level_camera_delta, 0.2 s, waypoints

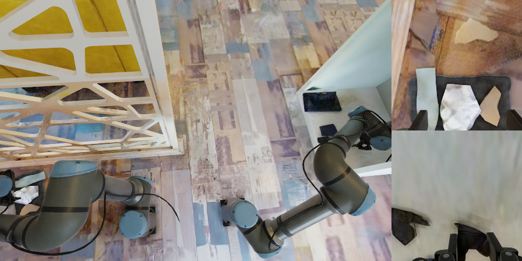R 977 1114 346, 0 100 0, 8 0 -100, 35. L -806 1027 68, 0 100 0, 35 0 -94, 87. Camera 1210, 3 94 35, 100 -4 0

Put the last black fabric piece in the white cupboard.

R500510499500500500465 L500500500500500500501
